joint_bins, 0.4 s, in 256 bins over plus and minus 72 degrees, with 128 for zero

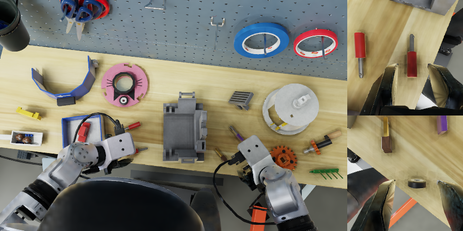R joints -6 -41 17 -14 7 58 27, 184 -194 36, 26 23 -94, 64 -77 -1, 46. L joints -5 35 -25 2 5 20 -38, 179 106 26, 23 -50 -83, -91 -41 0, 34. Camera 105 -19 811, 23 3 -97, 14 -99 0

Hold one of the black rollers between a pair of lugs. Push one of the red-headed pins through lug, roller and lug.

128 130 129 135 127 122 127 144 126 126 127 134 129 124 129 105
